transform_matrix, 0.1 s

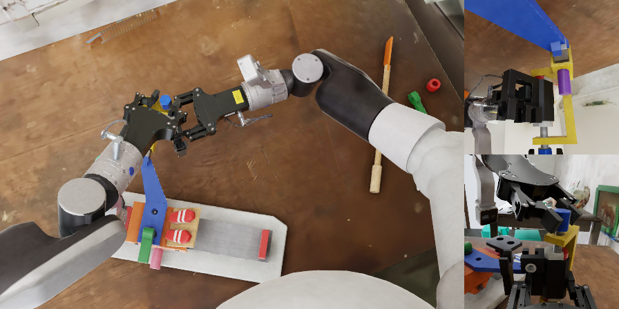R 477 -40 139, 9 100 3, 99 -9 6, 46. L 481 -30 227, 59 -64 -50, 75 66 5, 30. Camera 154 5 979, 25 -12 -96, -44 -90 0
right matrix: -0.062 0.994 0.086 0.477 -0.028 -0.088 0.996 -0.040 0.998 0.059 0.034 0.139; gripper: 0.046
left matrix: -0.299 0.752 0.587 0.481 0.403 0.658 -0.637 -0.030 -0.865 0.046 -0.500 0.227; gripper: 0.030

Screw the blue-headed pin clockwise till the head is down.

right matrix: -0.062 0.994 0.085 0.477 -0.029 -0.087 0.996 -0.040 0.998 0.059 0.034 0.138; gripper: 0.001
left matrix: -0.306 0.753 0.582 0.481 0.397 0.657 -0.641 -0.030 -0.865 0.035 -0.500 0.229; gripper: 0.029
